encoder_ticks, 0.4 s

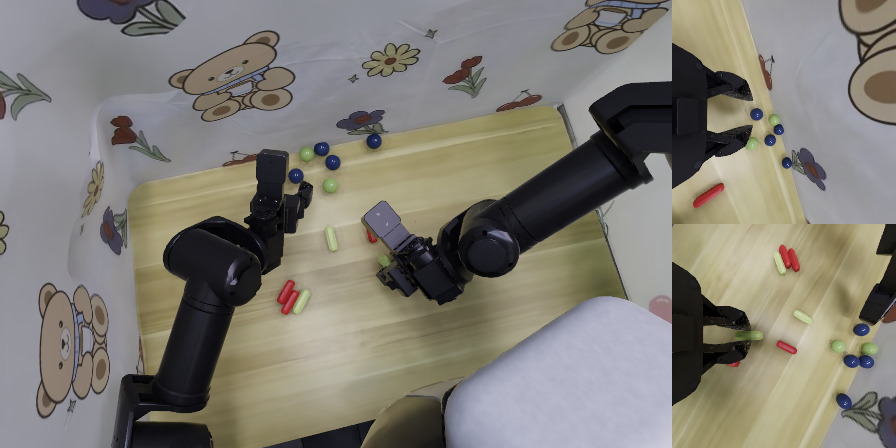R joints -94 -21 131 -121 -139 0 -53, 283 -10 52, 18 10 -98, 47 -88 0, 18. L joints -15 34 -23 -113 59 63 29, 494 152 76, 61 -22 -76, -34 -94 0, 47. Camera 197 125 956, 21 -5 -98, -22 -97 0
982,1814,3543,672,470,2046,1441,18,1882,2430,1792,766,2719,2766,2376,47

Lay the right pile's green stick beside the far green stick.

949,1852,3528,754,552,2246,1552,0,1882,2430,1792,766,2719,2766,2376,48
